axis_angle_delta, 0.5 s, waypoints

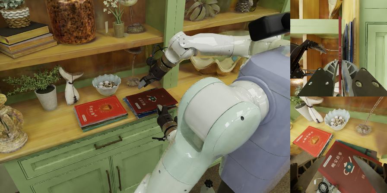R 588 30 130, 49 36 -80, 42 -90 -15, 78. L 493 10 42, 98 -22 0, -1 0 -100, 7. Camera -216 481 677, 72 -41 -56, -49 -87 0

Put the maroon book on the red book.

right position: 0.0 0.0 0.0
left position: 0.4 3.0 2.4; rotation: -0.16 -0.82 -0.55 0.3; gripper: 0.0
